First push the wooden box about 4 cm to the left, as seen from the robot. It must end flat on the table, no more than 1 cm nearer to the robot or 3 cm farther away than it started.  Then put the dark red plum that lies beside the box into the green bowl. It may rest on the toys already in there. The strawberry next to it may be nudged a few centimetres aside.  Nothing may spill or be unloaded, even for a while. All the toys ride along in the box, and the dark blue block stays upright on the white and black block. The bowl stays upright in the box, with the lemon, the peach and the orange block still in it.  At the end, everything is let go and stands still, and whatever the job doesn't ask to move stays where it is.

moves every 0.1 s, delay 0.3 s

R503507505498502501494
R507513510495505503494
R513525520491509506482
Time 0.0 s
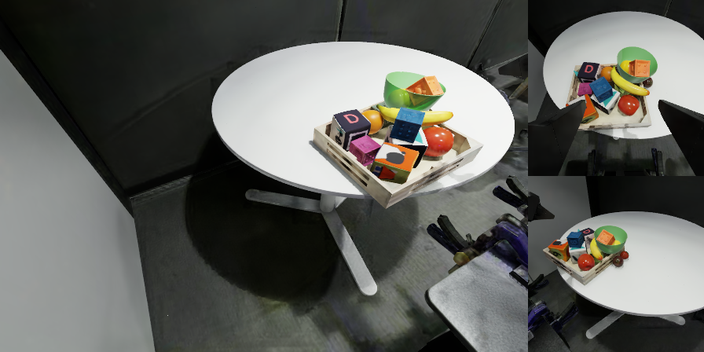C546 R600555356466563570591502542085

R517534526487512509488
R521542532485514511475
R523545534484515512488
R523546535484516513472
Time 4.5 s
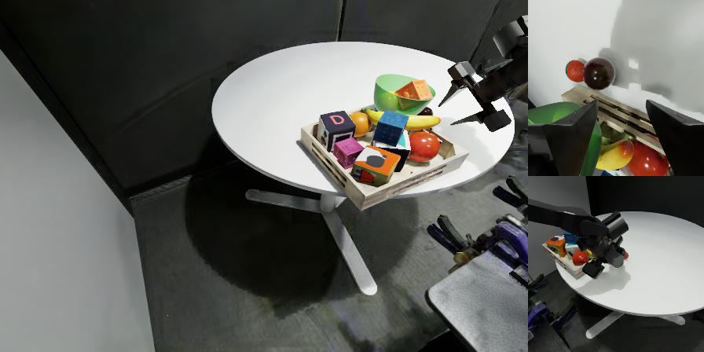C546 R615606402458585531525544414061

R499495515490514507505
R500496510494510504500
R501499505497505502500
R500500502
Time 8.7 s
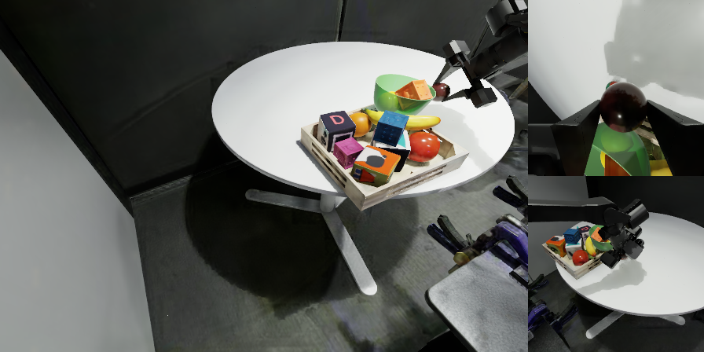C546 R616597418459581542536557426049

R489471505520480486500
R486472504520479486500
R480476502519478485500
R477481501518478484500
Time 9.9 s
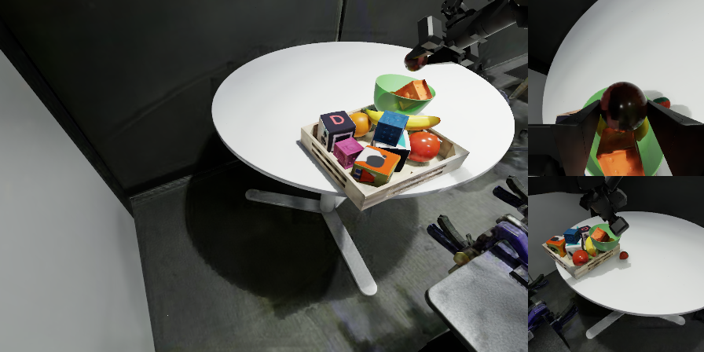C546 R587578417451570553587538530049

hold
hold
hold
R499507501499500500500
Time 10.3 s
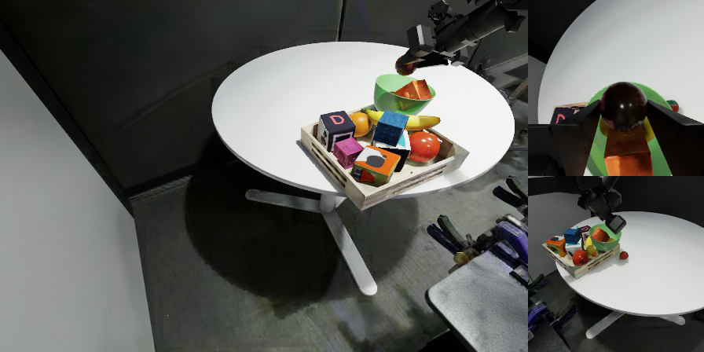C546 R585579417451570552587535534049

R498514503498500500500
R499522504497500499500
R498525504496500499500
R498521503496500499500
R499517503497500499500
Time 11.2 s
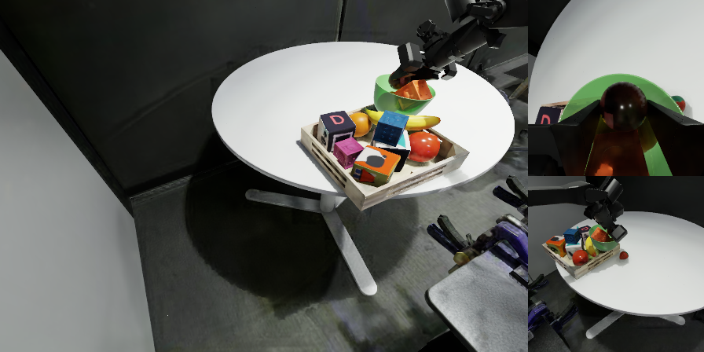C546 R584591418452574547588536532049

hold
hold
hold
R500500500500500500514
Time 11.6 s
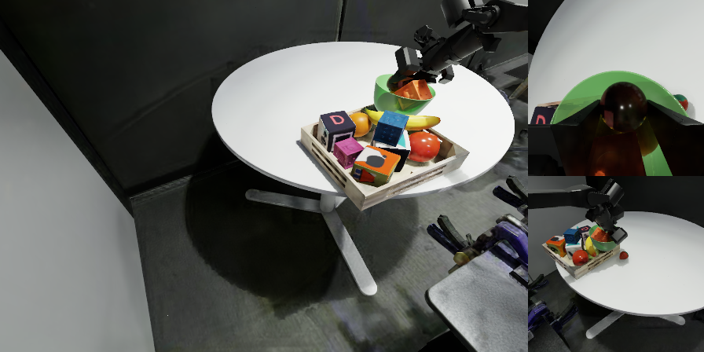C546 R584592419452575546588537531049

R500500500500500500514
R500500500500500500509
hold
hold
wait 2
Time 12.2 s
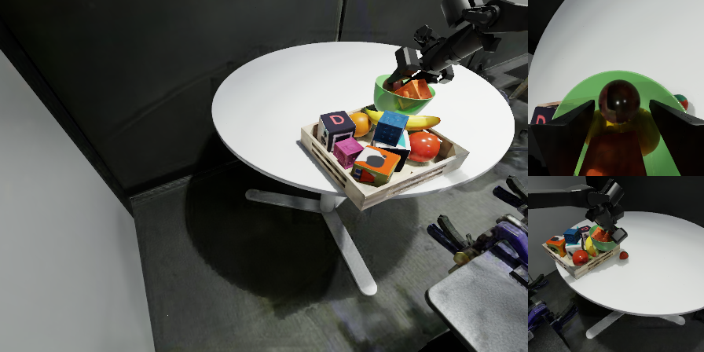C546 R584592419452575546588537531063

R502494499
R503487498502500500500
R505476494503501501500
R507468490504501501500
R511462485503502501510
R514461481502502500510
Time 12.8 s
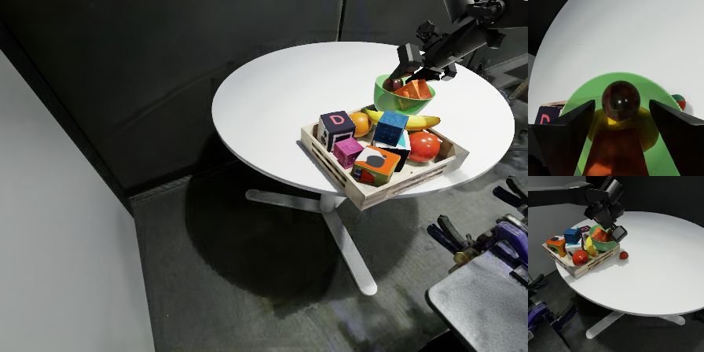C546 R585585417452573549588536532063

R515465480500502500515
R514470481499502500507
R510479485499501500509
R507485490
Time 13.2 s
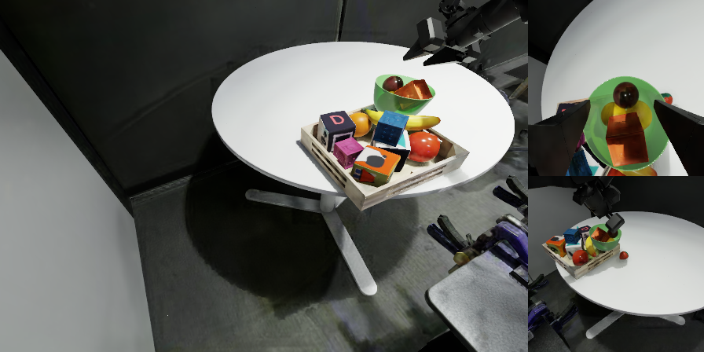C546 R590572411453572551588536531076

R503494495
R500498498
hold
hold
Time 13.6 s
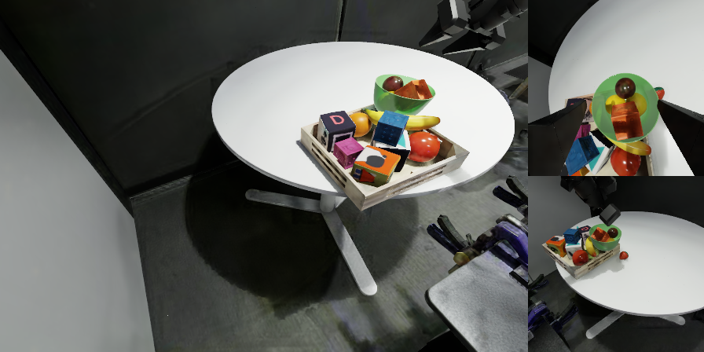C546 R593565407453572551588537529083

hold
hold
hold
hold
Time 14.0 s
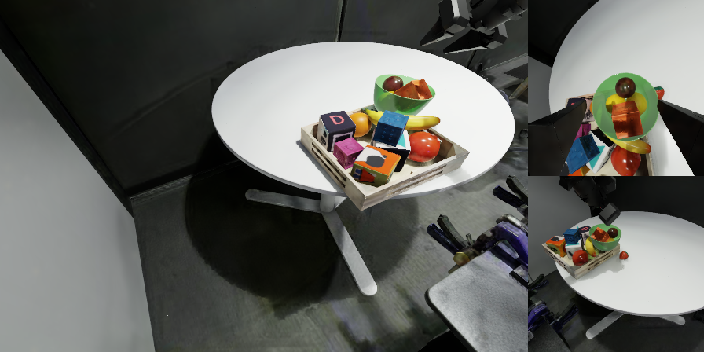C546 R593565407453572551588537529083

hold
hold
hold
hold
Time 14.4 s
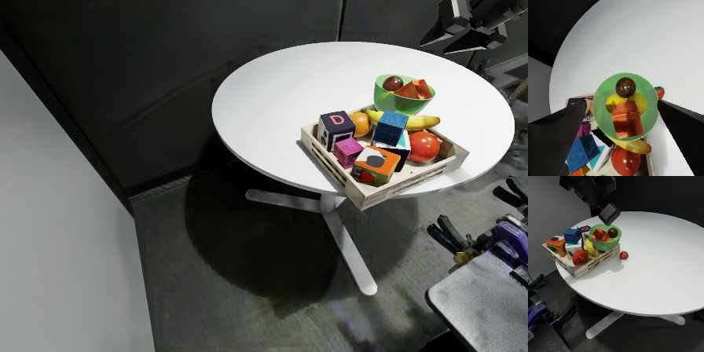C546 R593565407453572551588537529083

hold
hold
hold
hold
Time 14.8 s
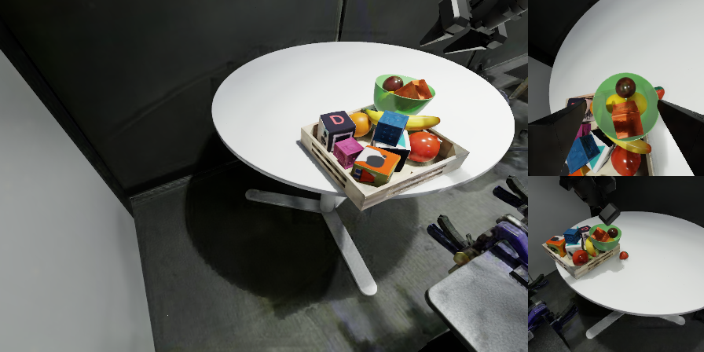C546 R593565407453572551588537529083

done
